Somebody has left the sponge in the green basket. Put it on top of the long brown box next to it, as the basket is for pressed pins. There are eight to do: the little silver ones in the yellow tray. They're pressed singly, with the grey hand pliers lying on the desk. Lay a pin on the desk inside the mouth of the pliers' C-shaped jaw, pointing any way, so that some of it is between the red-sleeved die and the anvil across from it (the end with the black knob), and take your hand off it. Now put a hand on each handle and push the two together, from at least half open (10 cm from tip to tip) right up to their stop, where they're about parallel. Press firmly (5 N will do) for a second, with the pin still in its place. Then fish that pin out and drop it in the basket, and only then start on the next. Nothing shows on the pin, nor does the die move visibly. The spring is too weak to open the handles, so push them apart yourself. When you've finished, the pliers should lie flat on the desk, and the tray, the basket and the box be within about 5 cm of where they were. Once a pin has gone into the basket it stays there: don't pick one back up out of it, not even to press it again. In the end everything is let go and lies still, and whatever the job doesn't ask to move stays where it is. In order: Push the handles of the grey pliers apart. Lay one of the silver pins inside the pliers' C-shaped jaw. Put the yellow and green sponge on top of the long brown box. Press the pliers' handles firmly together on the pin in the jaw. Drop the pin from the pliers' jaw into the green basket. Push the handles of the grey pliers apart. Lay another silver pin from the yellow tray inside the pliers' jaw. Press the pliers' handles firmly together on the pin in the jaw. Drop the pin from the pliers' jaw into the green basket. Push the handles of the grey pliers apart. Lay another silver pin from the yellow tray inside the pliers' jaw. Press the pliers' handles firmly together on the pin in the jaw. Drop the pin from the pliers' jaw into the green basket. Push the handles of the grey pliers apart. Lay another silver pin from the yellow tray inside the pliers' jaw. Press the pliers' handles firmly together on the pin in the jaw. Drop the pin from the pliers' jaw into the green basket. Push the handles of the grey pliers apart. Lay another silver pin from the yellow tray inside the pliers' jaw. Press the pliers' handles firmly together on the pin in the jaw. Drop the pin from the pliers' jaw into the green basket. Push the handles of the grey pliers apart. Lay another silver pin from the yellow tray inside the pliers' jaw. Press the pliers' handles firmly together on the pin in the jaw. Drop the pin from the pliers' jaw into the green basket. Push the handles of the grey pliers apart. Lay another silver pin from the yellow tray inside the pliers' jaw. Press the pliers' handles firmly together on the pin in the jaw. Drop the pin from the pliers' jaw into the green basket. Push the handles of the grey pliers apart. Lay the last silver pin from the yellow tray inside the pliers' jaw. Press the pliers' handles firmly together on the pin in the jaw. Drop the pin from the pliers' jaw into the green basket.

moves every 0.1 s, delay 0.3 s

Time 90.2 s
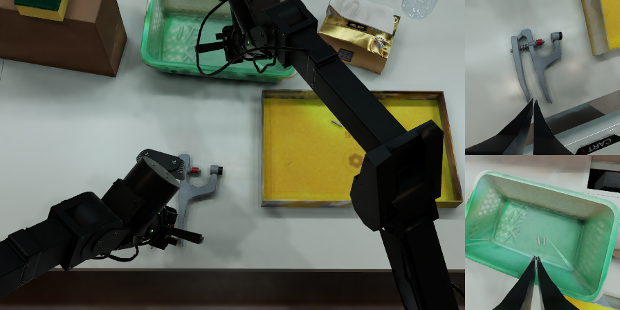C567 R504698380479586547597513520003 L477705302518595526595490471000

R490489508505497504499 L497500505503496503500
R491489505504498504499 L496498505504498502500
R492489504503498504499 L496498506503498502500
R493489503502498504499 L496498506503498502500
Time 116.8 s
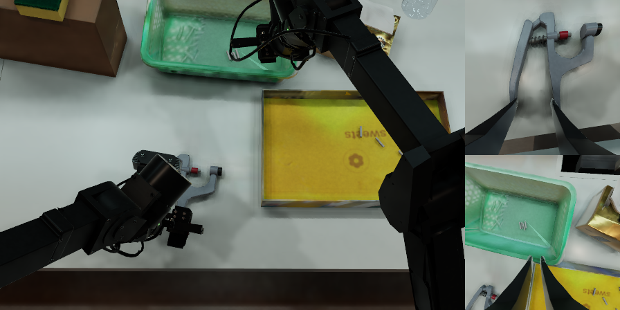C567 R522690370485593535599513508014 L472713304509597524597497477056

R558514463486508494505 L498500499499504500500
R553519466489506495500 L500492498500502500495
R548524469491504496500 L500484497499501500494
R531525480495502498500 L495480500502507497482
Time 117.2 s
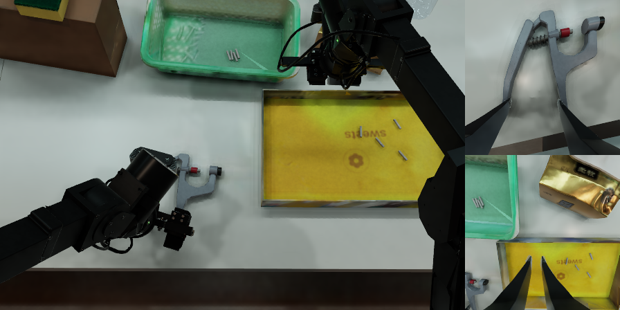C567 R543693357495598519600507495016 L470713305510597523595498469074

R517522490 L489481502505514494485
R506513497 L483489504510527489475
R503506498 L483494507515538484482
R502503498 L485497508519545482476
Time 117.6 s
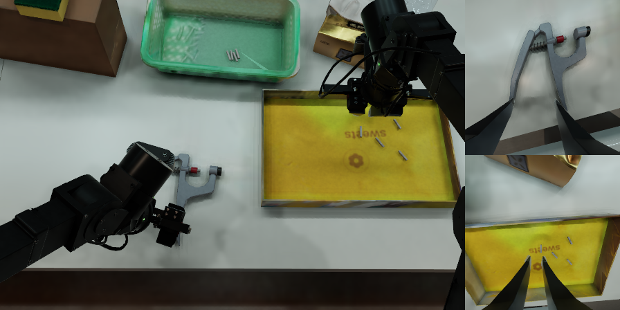C567 R558701347499599510599502489018 L468708306513596525594496465060

R502503497 L490496508522549480484
R502504497 L491499508522548480476
R501503497 L491501507521546480484
R501502497 L495501503517536485483
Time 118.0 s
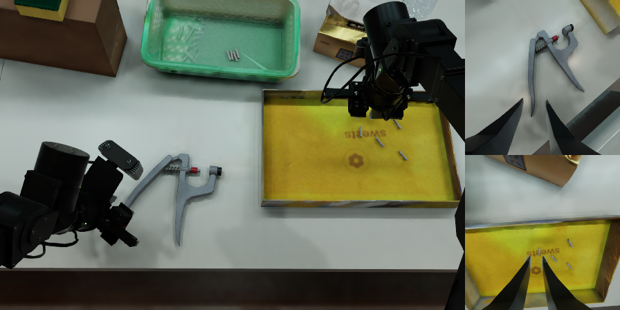C567 R558702348499599511599503490018 L459707309541586530571490431030

R501502498 L498499501513525488491
L502498498507514492500
L503497497503507495500
L505495497502504496500
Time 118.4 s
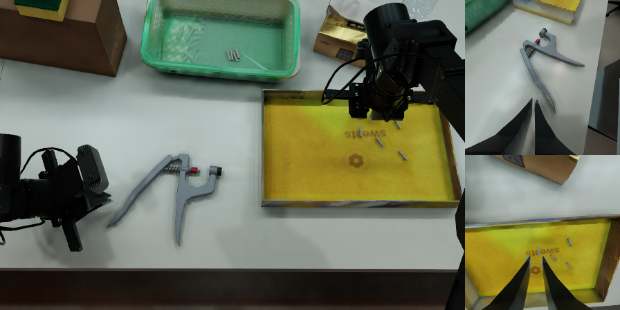C567 R559703347499599511599502489018 L453709313568571520532496405001

L505496497501502496500
L505496497500502496500
L505496497500501496500
L504497497
